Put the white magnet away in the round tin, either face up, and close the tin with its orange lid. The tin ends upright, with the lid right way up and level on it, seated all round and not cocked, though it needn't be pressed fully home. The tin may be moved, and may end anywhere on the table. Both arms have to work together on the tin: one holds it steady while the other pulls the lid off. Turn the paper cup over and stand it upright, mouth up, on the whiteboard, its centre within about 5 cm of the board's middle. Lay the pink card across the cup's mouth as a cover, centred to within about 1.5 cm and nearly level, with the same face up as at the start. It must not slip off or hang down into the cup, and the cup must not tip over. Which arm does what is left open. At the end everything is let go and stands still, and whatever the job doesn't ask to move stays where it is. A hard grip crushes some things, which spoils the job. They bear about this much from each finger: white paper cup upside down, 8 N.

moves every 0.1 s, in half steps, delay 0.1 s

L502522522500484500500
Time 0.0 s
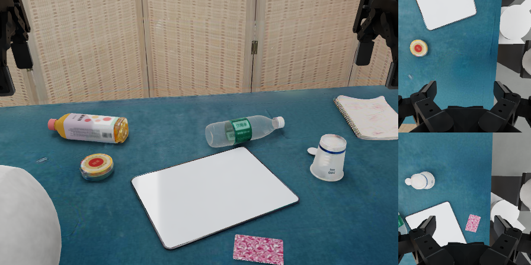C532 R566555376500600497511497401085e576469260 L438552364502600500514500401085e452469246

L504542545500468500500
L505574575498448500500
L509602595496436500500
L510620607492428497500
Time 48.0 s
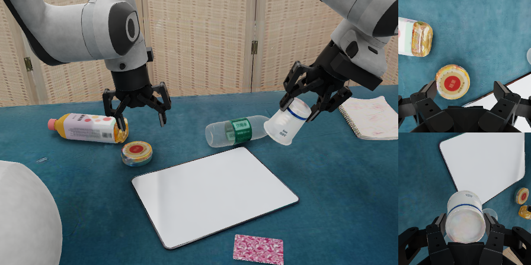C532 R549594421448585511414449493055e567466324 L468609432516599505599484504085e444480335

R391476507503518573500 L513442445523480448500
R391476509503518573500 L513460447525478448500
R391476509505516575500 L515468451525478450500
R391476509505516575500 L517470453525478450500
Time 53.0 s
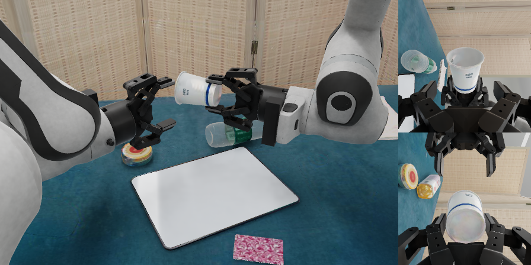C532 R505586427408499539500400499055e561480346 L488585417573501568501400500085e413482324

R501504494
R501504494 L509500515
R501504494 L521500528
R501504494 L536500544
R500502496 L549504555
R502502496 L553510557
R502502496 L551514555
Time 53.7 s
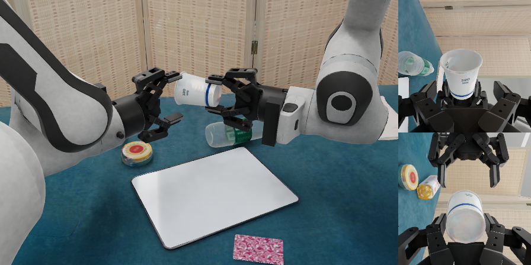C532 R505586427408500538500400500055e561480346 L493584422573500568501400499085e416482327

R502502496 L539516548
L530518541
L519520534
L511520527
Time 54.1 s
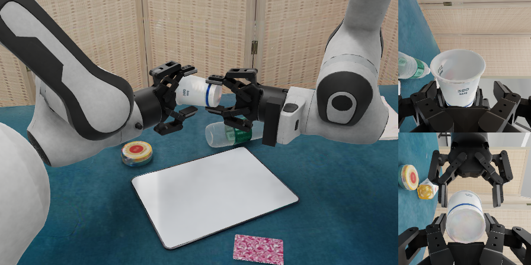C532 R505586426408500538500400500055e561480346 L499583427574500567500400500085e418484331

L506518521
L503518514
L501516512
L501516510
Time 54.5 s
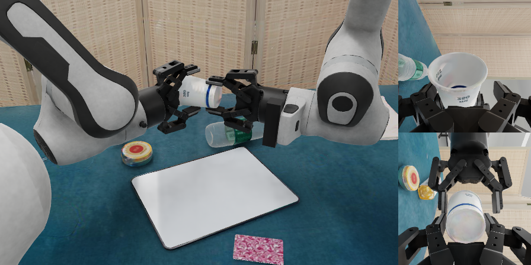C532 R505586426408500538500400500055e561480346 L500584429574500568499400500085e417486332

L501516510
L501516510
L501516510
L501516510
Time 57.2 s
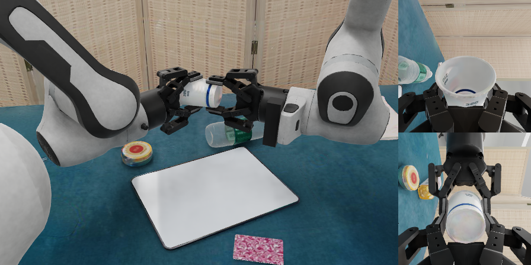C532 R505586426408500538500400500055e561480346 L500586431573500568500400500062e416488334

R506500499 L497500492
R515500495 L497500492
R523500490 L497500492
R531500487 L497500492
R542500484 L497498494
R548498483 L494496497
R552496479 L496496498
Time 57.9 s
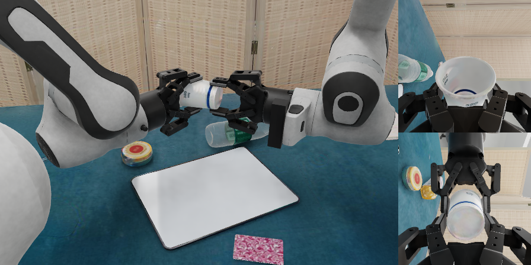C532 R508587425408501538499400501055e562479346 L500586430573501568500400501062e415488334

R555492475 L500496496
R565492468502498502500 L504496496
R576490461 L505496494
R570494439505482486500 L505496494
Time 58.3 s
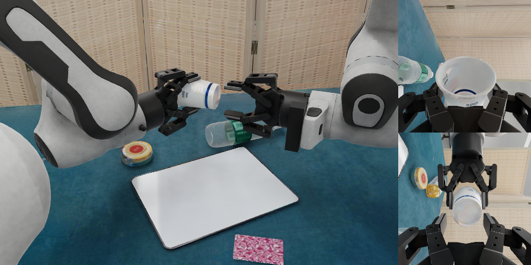C532 R516588422407503537498400502055e565478345 L499586430573501569500400501062e415488334

R559498415507466471500 L505496494
R535498407508452459500 L507500487511508509500
R515498409509448451500 L510502479520512518500
R501496410507446448500 L515508467531520529500
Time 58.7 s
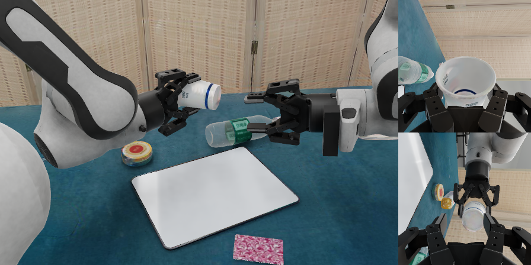C532 R525590409403517520482402499055e569474340 L500587430573501568503400498062e415488334

R493500409505444446500 L514512461539524536500
R491502407503444446500 L514516457542526542500
R495506407503446446500 L516518455544526544500
R497508409505448448500 L521516454546528547500
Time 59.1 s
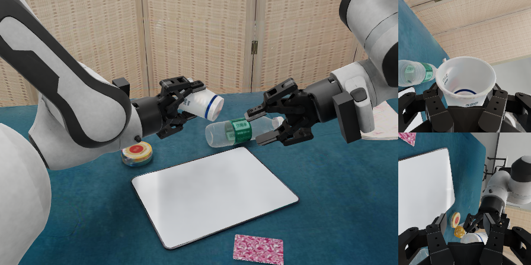C532 R526591396411545491457411485055e569468329 L501589425579502561519404479062e416488334

R499512411509448449500 L523514454546528547500
R496514415517446451500 L521514454546528547500
R496516419523446454500 L519516454544528546500
R495518425528446457500 L517518453543528548500
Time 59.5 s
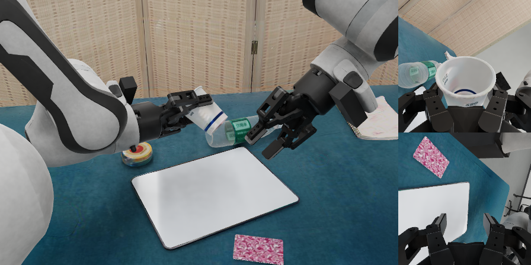C532 R527593383433568471442427463055e570464318 L504591419585507552536419454062e420485333

R497520427532446459500 L517520453543528550500
R499522432536448461500 L516520455543528550500
R500522434538448464500 L517520453543528550500
R502522436540448466500 L515520453543528550500
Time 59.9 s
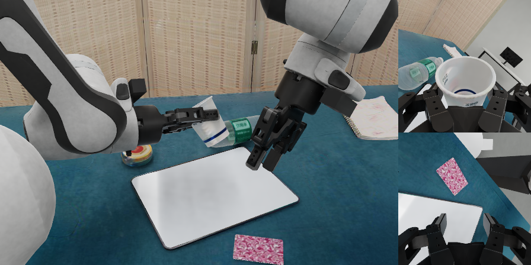C532 R527597375460586469444450434055e571462308 L506594412588516545545442433062e425482331

R502522436541446468500 L515522453543528550500
R502524438541446470500 L513524453543528550500
R502526436541446470500 L512528455543528550500
R504536440539452472500 L510544457543528548500
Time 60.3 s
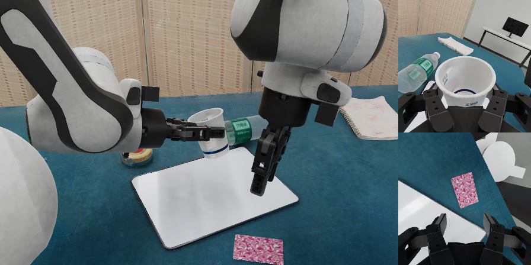C532 R527601368484597482462478410055e572461299 L508598406588528539547470417062e430478329

R503544444537456475500 L510558459542526546500
R504558456524470482500 L507566473529518533500
R507570469511484489500 L505566486516510520500
R510564485503496494500 L504560498507502509500
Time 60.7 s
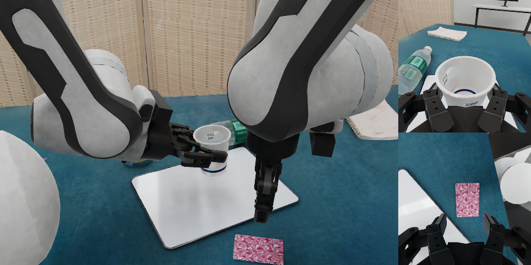C532 R526607361498600500483500401055e571461295 L509605400585539535539497408062e434477329

R508562497 L505556507
R506550501494504495500 L505550513
R502540500492504495500 L506544517
R500530498492504495500 L508538519
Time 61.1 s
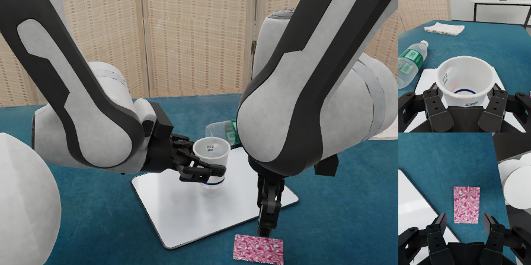C532 R528612360498600503486502401055e568461299 L509610398585540535538500407062e434479332

R498522500494504495500 L508534519
R498518504494504497500 L510530519
R498518504494506497500 L508526519
R498518502494506497500 L508522519
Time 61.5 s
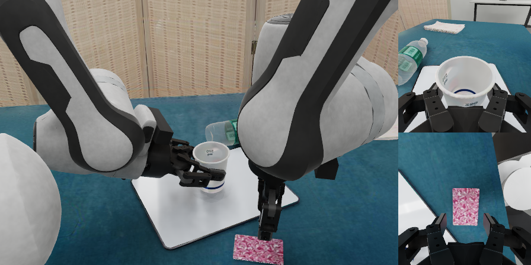C532 R528613360499600502486502401055e567461300 L509613398585540535538500407062e433482334

R498518502494506497500 L508520517
R498518502494506497500 L508518517
R498518502494506497500 L508518517
R498518502494506497500 L506518517
R498518502494504497500 L506518517
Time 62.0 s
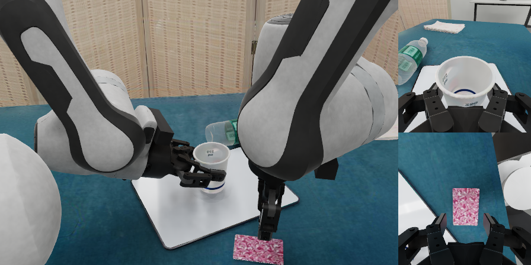C532 R528613360499600502486502401055e567461301 L509613398585540535538500407062e432482335

R498516504494504497500 L506518517
R496510504 L506518517
R498506504 L507518515
L509516513
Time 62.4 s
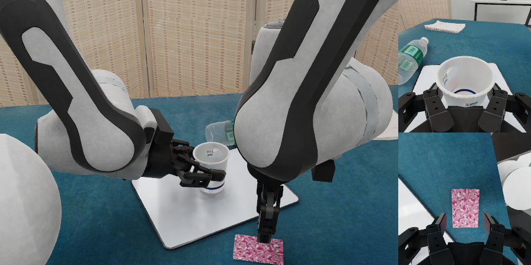C532 R528615360499600500484500401055e565462303 L509614399585540535538500408062e433482335

L507512509
L503508506
L501506506
L499504506
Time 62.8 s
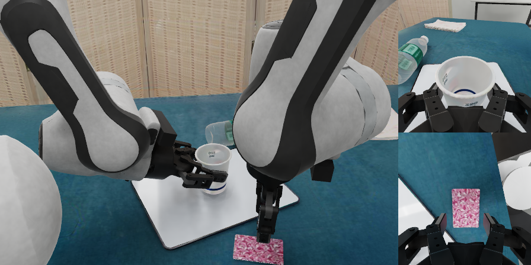C532 R528615360499600500484500401055e565462304 L510615399584540535538500408062e433484337

L502504504
L502504504
L502504502
L502504502
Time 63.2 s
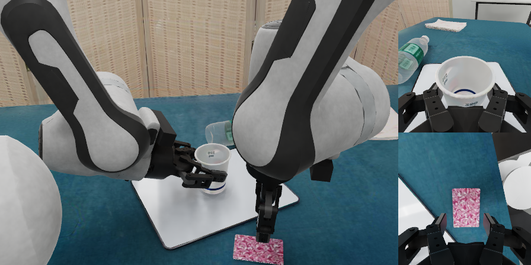C532 R528615360500600500484500401055e565462304 L509615400584540535539500408062e433484337

L502502502
L502502502
L502502502
L502502502
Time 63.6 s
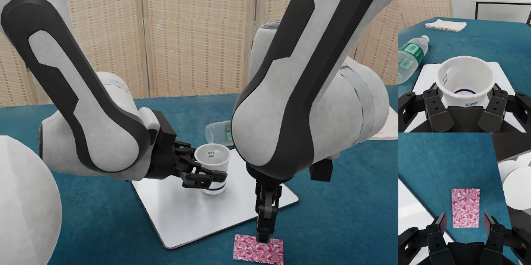C532 R528615360500600500484500401055e565462304 L509615400584540535539500408062e433484337

L502502502
L502502502
hold
hold
hold
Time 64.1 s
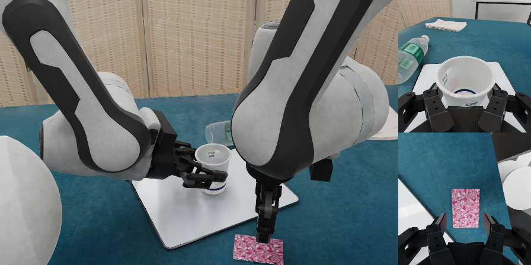C532 R528615360500600500484500401055e565462304 L510615400584541536539500408062e433484337

hold
R498520498500500500512 L500500500500500500523
R496542498500500500512 L500500500500500500523
R496556498502500500512 L500500500500500500522
R496566500 L500500500500500500510
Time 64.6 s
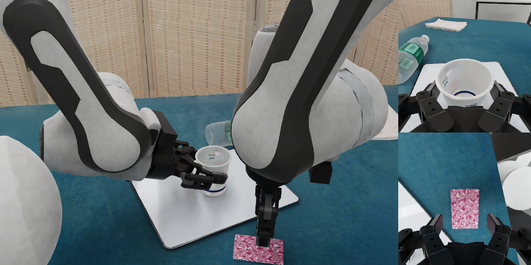C532 R528617360500600500483500401067e563462307 L510615400584541536539500408080e433484337

R496562502 L483492492
R496552504 L465484485
R495540508 L442470474
R497530510 L423456462
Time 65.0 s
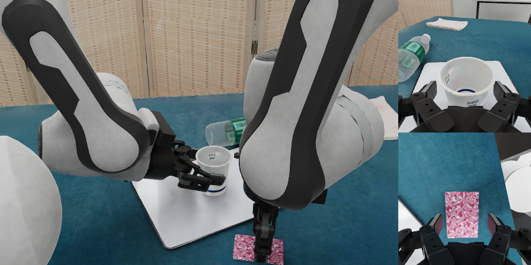C532 R527625358501600499483499401067e558465316 L508616400584541536540500408085e432484337

R495522510 L418446454
R493516507 L419442448
R491512505 L433444447496504500500
R492510503 L447450449496506500500
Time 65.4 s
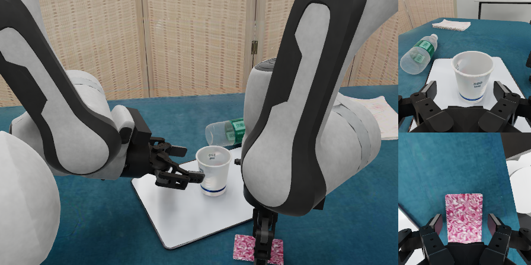C532 R528628359501600499483499401067e556467321 L497612398583540538541502409085e431480331

R494506503 L464458454496506500500
R496506504 L474466459496506498500
R496504504 L483474464494506497500
R495504506 L489480467494506497500
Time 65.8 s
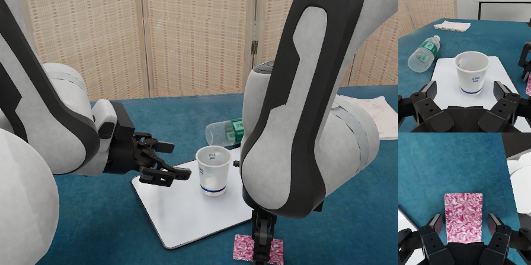C532 R527629359501600499483499401067e556467322 L492609396583541538541503409085e432475326

R496502504 L493482471494506497500
R496502504 L493482471494504497500
R496502504 L493482473494504497500
R496502504 L493482473494504497500
R496502504 L493482473496504498500
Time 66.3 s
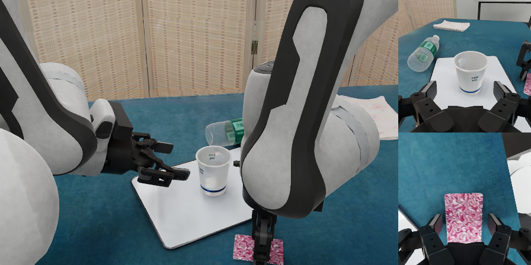C532 R527629359501600499483499401067e555467322 L492608395583541538540502409085e432475325

R496504502 L493482473496504498500
R498504500 L493482473496504498500
L493482473496504498500
L493482473496504498500
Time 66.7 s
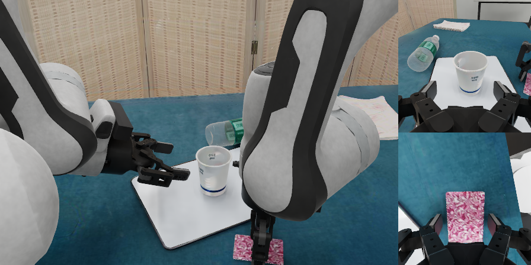C532 R527629360500600500483500401067e555468323 L492608395583541538540502409085e432475325

L492484477496504498500
L494486483
L499492492
L502496496
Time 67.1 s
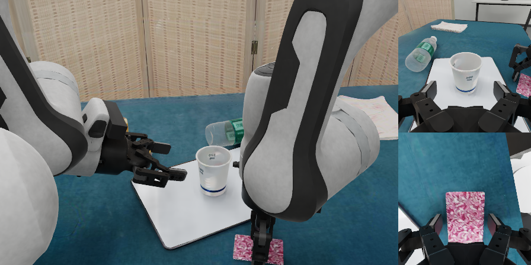C532 R527629360500600500483500401067e555468323 L490606392584541536539500408085e433473323

L504498498
hold
hold
hold
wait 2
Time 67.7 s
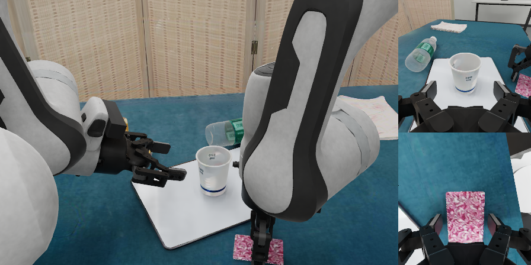C532 R527629360500600500484500401067e555468323 L490606392584541536539500408085e433473322

hold
hold
R500500498500498500460
R500500498500498500460
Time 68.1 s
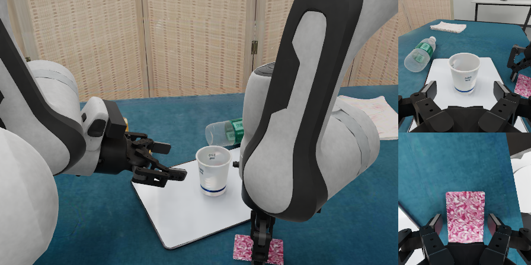C532 R527629360500600500484500401067e555468323 L491606392584541535539500408085e433473322

R500500498500500500460
R502496500500500500460e507496495
R502498496498500500460
R502498498498500500460
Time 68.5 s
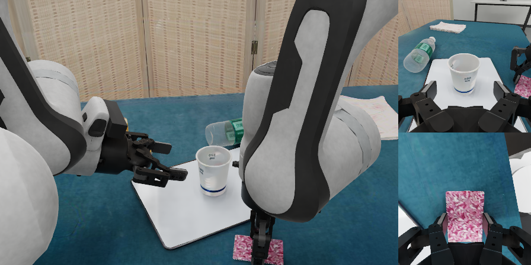C532 R526629359500600501484501401051e555467322 L491606392584540535539500408085e433473322

R502498498498500500460
hold
R504498498
R504498498
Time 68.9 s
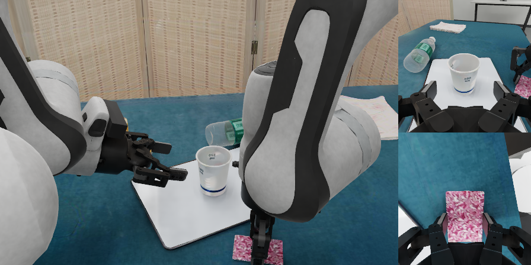C532 R526629359500600500484500401051e555467322 L491606392584540535539500408085e433473322

R504498498
R504498498
R504498498
R504498498
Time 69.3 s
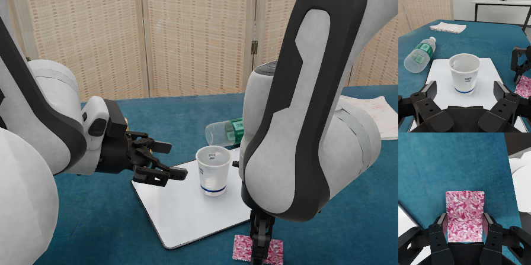C532 R526629359499600500484500401051e555467322 L491606392584540535539500408085e433473322

R504498498
R502462498
R502424500
R502374504
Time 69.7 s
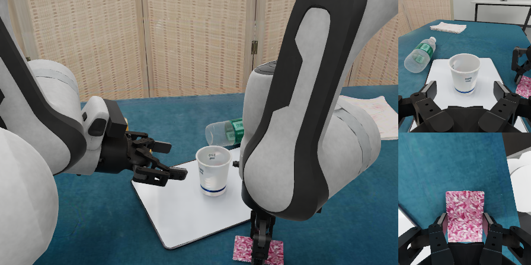C532 R526628358500600499483499401051e557467320 L491606392584540535539500408085e433473322

R499330514
R486316545508498503490
R469320569510498505490
R448368601508498505490
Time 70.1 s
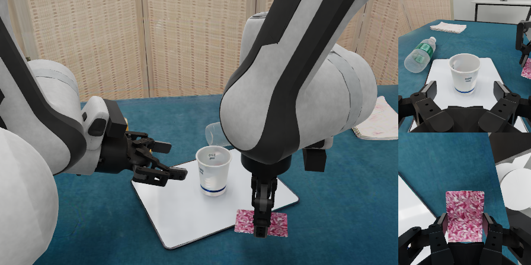C532 R526610362502600497483498401051e565461301 L491606392584540535539500408085e433473322

R433418626503500506490
R425466645
R422498659
R427520650492496499490
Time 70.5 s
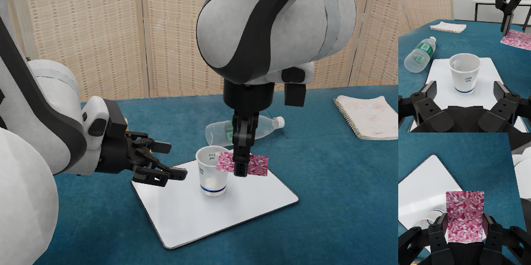C532 R518593378499600503483503402051e567461296 L491606392584541535539500408085e433473322

R432530636492498497490
R450542602494498497490
R465544569
R480538538
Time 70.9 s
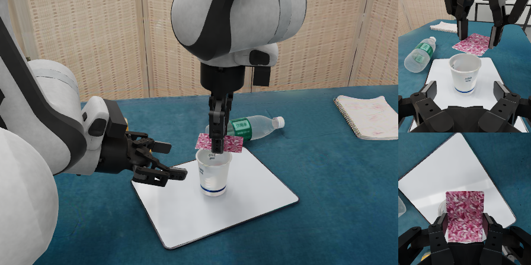C532 R509597395499600500484500401051e561464314 L491606392584541535539500408085e433473322

R488530523
R490520517
R492516517
R492514517
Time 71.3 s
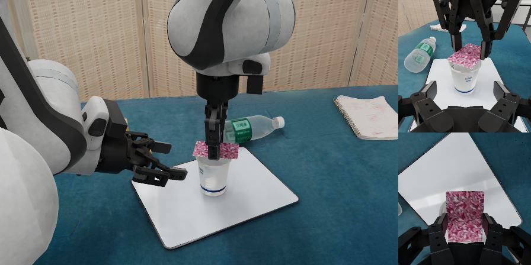C532 R508602397500600498485498401051e559466321 L491606392584541535539500408085e433473322

R492514517
R492512515
R492510515
R492508515
